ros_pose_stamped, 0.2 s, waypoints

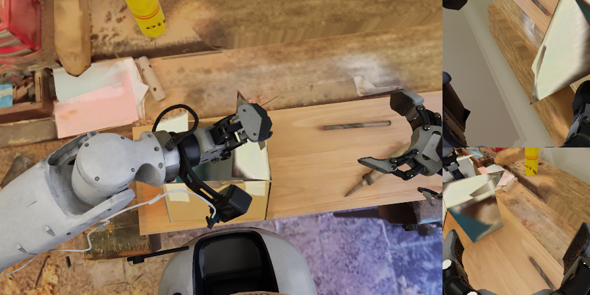R 350 -256 257, 60 78 -17, 79 -61 0, 120. L 365 -53 233, 18 -87 -47, -15 44 -88, 120. Camera 235 13 801, 20 -3 -98, -14 -99 0
right_pose: {position: {x: 0.3498, y: -0.2560, z: 0.2567}, orientation: {x: -0.688, y: -0.338, z: -0.577, w: 0.282}}
right_gripper: {position: 0.1202}
left_pose: {position: {x: 0.3653, y: -0.0527, z: 0.2334}, orientation: {x: -0.112, y: 0.849, z: -0.515, w: 0.037}}
left_gripper: {position: 0.1202}

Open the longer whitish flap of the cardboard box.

right_pose: {position: {x: 0.3499, y: -0.2562, z: 0.2566}, orientation: {x: -0.688, y: -0.338, z: -0.577, w: 0.282}}
left_pose: {position: {x: 0.3642, y: -0.0626, z: 0.2431}, orientation: {x: -0.110, y: 0.851, z: -0.513, w: 0.034}}
